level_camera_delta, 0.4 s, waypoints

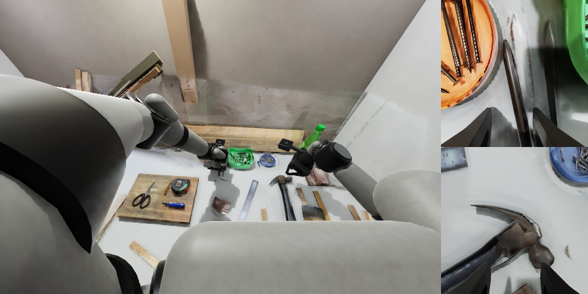R 284 504 356, -25 95 20, 62 -1 79, 34. L -15 599 448, 9 91 41, 97 1 -23, 29. Base. Camera 612, 0 72 70, 100 0 0

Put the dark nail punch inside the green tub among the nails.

R500500500500500500501 L501500498500500500501
